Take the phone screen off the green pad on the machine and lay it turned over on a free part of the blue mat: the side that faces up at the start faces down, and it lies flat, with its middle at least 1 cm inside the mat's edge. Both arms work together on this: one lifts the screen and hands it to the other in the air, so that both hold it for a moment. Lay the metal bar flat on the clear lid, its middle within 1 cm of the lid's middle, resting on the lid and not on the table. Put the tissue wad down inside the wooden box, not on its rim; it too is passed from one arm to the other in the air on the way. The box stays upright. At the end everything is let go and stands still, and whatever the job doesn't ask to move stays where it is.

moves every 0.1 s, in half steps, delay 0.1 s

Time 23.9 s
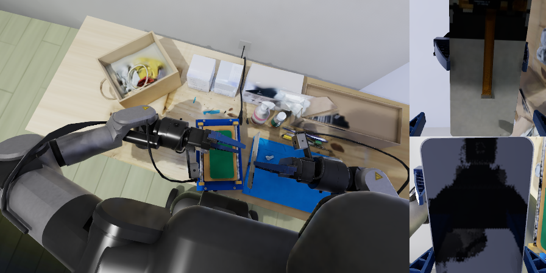C577 R535638262402509516510599507072e623622190 L527635272597500475500600500089e413600255

R539520489519476472490
R538518487520476474490
R539518489520476474490
R538520487519478472490
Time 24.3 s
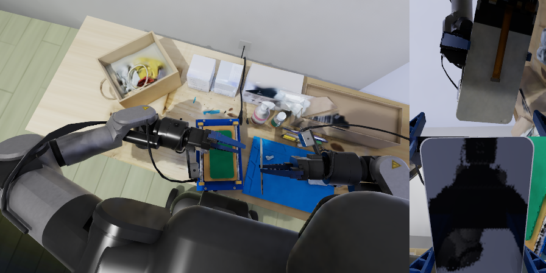C577 R542642259404526501526594523072e629617197 L527635272597500475500600500089e413600255

R538520487517478472490
R537520484518476474490
R538520486520474474490e529450531
R538520486517474472490e531444529
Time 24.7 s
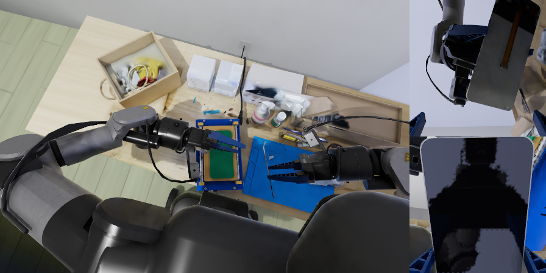C577 R550647256411544490537583540072e633611202 L527635272597500475500600500089e413600255

R539520485517476472490
R538518486519476472490
R537518484517476472490
R535520484518474474490e518450520
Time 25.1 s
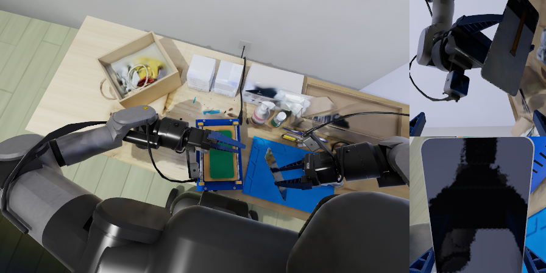C577 R557651253424563483544569557072e637602207 L527635272597500475500600500089e413600255

R534522487518474474490e518446520
R530530490517476472490
R523534492519476472490
R518536489518476474490
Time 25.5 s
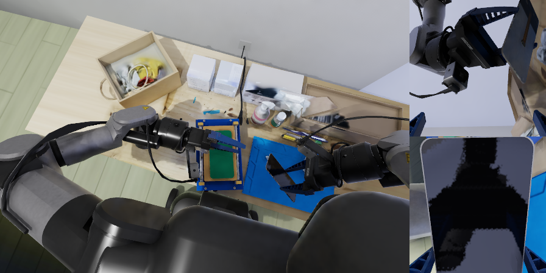C577 R564657251441578480545552573072e639595211 L527635272597500475500600500089e413600255

R514536490518474474490e501482527
R514538490516474475490e498480532
R517538493517474472490
R515538494518476474490
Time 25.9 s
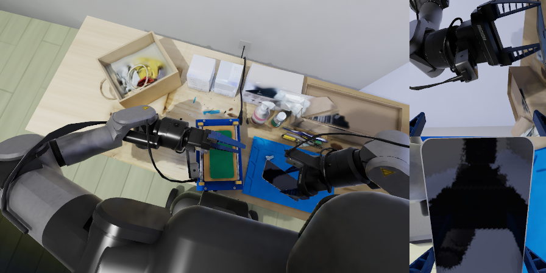C577 R568665249461590483539534586072e639593216 L527635272597500475500600500089e413600255

R510536491516474475490
R513538488516476475490e490498532
R512538491516476475490e489494536
R516538491516474475490
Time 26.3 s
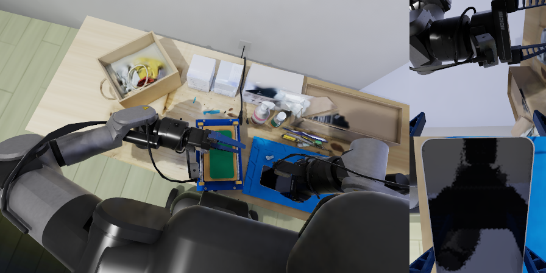C577 R571673248481598490529516595072e637595221 L527635272597500475500600500089e413600255

R512538491516474475490
R508544490511480480490
R501544489507486488490e483508528
R504532491504494493490e491488527
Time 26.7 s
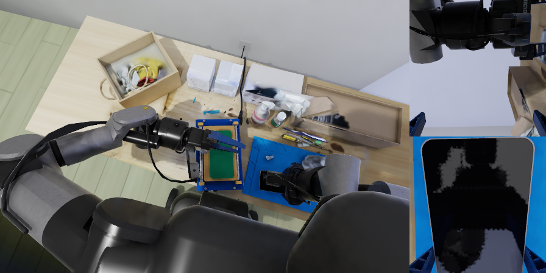C577 R573682247497600499515502599072e633598226 L527635272597500475500600500089e413600255

R506524498503496495490
R502524501
R500524500
R501520498e496490516
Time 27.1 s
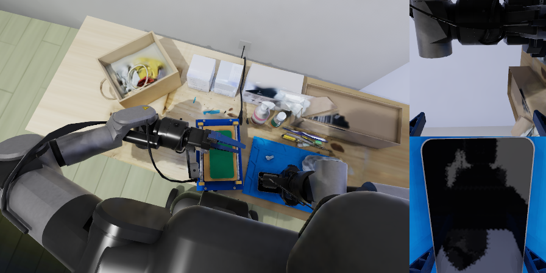C577 R574687247500600500513500599072e632598229 L527635272597500475500600500089e413600255

R501516498e495484520
R505510503
R502510501
R500510500
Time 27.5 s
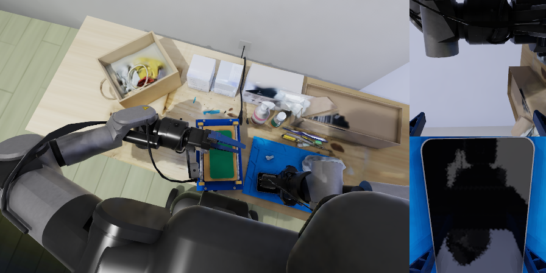C577 R574690247500600500513500599072e631596231 L527635272597500475500600500089e413600255

R499512498
R500512500e495492514
R500508500e495488518
hold
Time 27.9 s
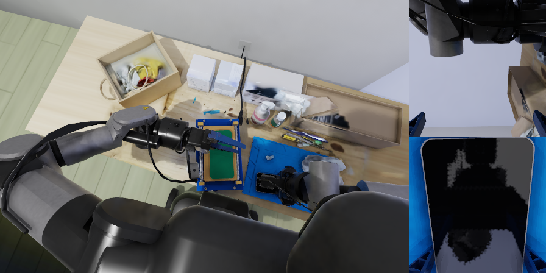C577 R574692247500600500513500599072e631597232 L527635272597500475500600500089e413600255

hold
hold
hold
R500500500500500500515
